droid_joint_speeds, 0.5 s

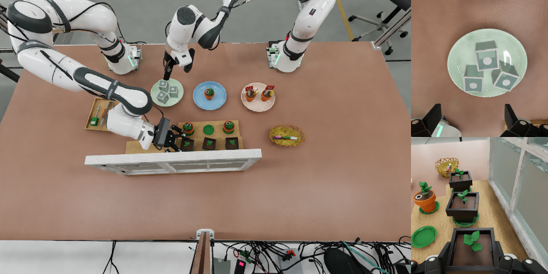R joints -26 58 63 -114 29 175 -99, 577 -81 126, 14 82 -56, 99 -17 0, 61. L joints 52 -55 -111 -99 -79 124 -113, 189 -194 170, -4 -41 -91, 99 -13 1, 86. Camera 823 26 935, -33 -2 -94, 0 100 -2

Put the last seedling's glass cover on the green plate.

[0.00, 0.00, 0.00, 0.00, 0.00, 0.00, 0.00, 0.48, -0.01, 0.00, 0.00, -0.01, 0.00, 0.01, 0.00, 0.02]
